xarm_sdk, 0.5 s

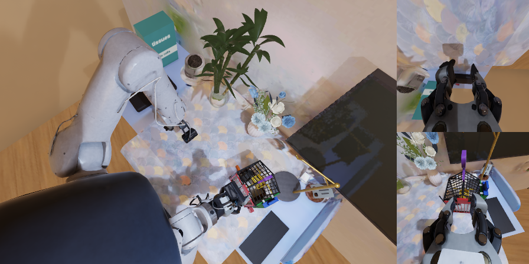R 401 -29 271, 94 8 -33, 9 -100 1, 36. L 275 384 129, 0 17 -98, -96 -29 -5, 33. Camera 230 -11 1020, 15 33 -93, 91 -41 0
right.set_servo_cartesian([401.3, -29.4, 270.7, 177.7, -70.5, 7.5])
right.set_gripper_position(251)
left.set_servo_cartesian([275.3, 383.8, 128.8, -177.3, 9.7, -72.5])
left.set_gripper_position(231)

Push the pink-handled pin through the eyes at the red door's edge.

right.set_servo_cartesian([444.6, -24.6, 321.1, 180.1, -69.8, 1.8])
right.set_gripper_position(252)
left.set_servo_cartesian([252.0, 457.3, 111.9, -181.3, 14.6, -87.0])
left.set_gripper_position(228)
